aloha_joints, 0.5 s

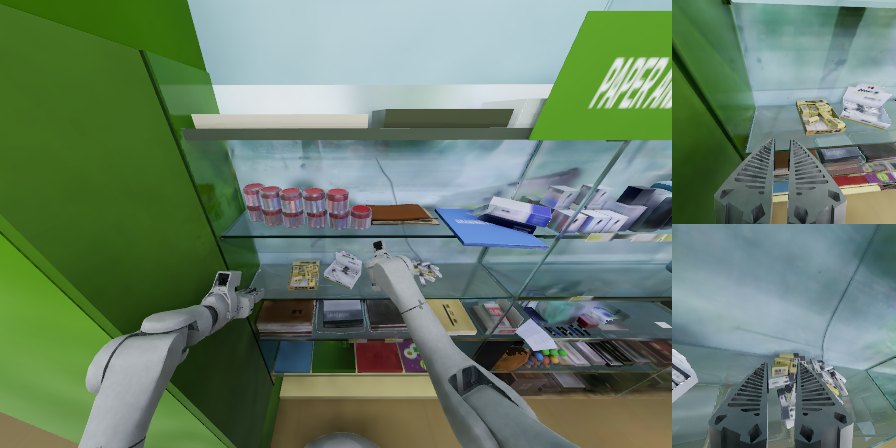R joints -35 -1 -21 -102 9 -70 -41, 692 -215 76, 75 -36 -56, -11 -90 43, 50. L joints 72 8 -16 -145 -1 69 -22, 521 302 98, 81 -8 -59, -10 -99 0, 25. Base. Camera 58 25 638, 87 0 -50, -1 -100 0
[1.258, 0.141, -0.288, -2.528, -0.014, 1.206, -0.382, 0.21, -0.613, -0.018, -0.363, -1.779, 0.163, -1.219, -0.712, 0.42, 0.000, 0.000, 0.000]

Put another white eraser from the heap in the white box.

[1.258, 0.141, -0.288, -2.528, -0.014, 1.206, -0.382, 0.21, -0.525, -0.004, -0.316, -1.685, 0.193, -1.263, -0.673, 0.43, 0.000, 0.000, 0.000]
